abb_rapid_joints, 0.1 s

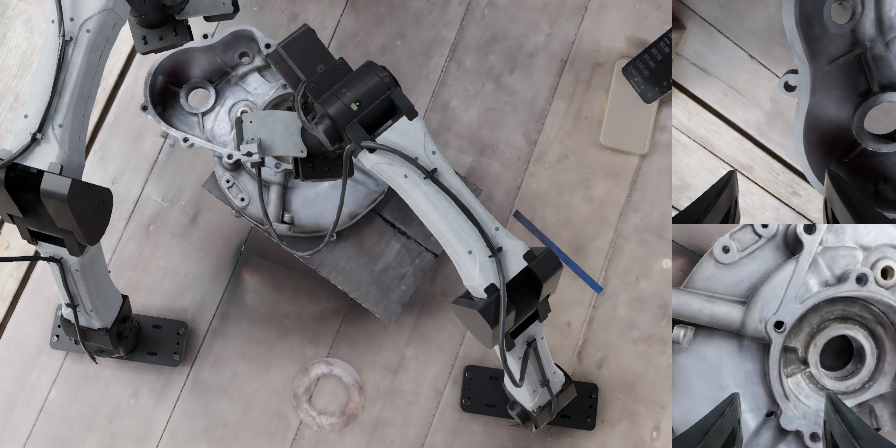R joints 49 125 133 -85 -14 -55, 272 63 205, -4 32 -95, 96 27 5, 41. L joints -7 117 123 -86 -1 60, 416 261 209, 17 -1 -99, -90 -40 -15, 43. Camera 57 -12 1066, 15 2 -99, 15 -99 0
T_ROB_R: MoveAbsJ [48.8,125.2,133.5,-85.4,-13.7,-55.5], vmax, fine, tool0;
T_ROB_R: g_MoveTo 41.4;
T_ROB_L: MoveAbsJ [-6.9,117.1,123.2,-86.3,-0.5,59.7], vmax, fine, tool0;
T_ROB_L: g_MoveTo 43.1;

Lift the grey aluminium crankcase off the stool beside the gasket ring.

T_ROB_R: MoveAbsJ [48.7,123.6,126.3,-80.2,-15.2,-55.7], vmax, fine, tool0;
T_ROB_R: g_MoveTo 42.1;
T_ROB_L: MoveAbsJ [-7.0,119.6,121.7,-86.2,-0.3,59.6], vmax, fine, tool0;
T_ROB_L: g_MoveTo 42.5;
